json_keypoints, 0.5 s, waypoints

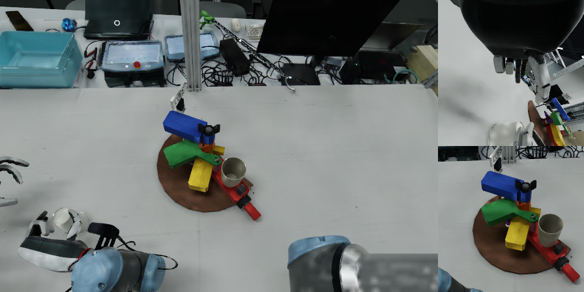R 380 380 130, 79 20 -58, -24 97 0, 54, tips -29 102 195, -29 170 195, -52 159 185, -19 106 114, -62 116 85. L 457 478 200, 18 -98 -6, -95 -19 23, 105, tips -64 -75 186, -60 -195 189, -84 -159 173, -37 -102 119, -80 -117 77. Camera 186 -29 844, 50 -7 -86, -6 -100 5
{"right": {"points": [284.7, 355.8, 199.5, 388.8, 343.9, 130.3, 371.0, 415.3, 130.5], "thumb": [-28.9, 101.7, 195.5], "index": [-29.3, 169.7, 195.4], "middle": [-51.5, 159.3, 185.0], "ring": [-18.6, 106.0, 114.0], "little": [-62.2, 116.1, 84.8]}, "left": {"points": [435.2, 595.7, 207.5, 397.2, 466.1, 214.3, 516.5, 489.8, 185.6], "thumb": [-64.3, -75.3, 185.5], "index": [-59.7, -195.3, 188.7], "middle": [-83.7, -159.0, 172.9], "ring": [-37.1, -101.9, 119.2], "little": [-79.5, -116.9, 76.9]}}

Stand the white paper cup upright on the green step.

{"right": {"points": [285.3, 355.4, 192.4, 390.1, 340.5, 123.3, 371.0, 417.6, 123.4], "thumb": [-28.9, 101.6, 195.5], "index": [-29.3, 169.8, 195.5], "middle": [-51.5, 159.2, 184.9], "ring": [-18.5, 106.1, 113.8]}, "left": {"points": [435.2, 595.7, 207.5, 397.3, 466.0, 214.3, 516.5, 489.8, 185.7], "thumb": [-64.4, -76.1, 185.5], "index": [-59.5, -196.0, 188.7], "ring": [-36.8, -102.0, 118.9]}}
